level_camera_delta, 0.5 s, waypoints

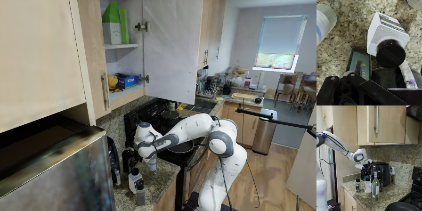R -146 814 927, -18 98 11, -50 0 -86, 88. Camera 1021, 0 37 93, 100 0 0

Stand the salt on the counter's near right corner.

R495545497498501497500
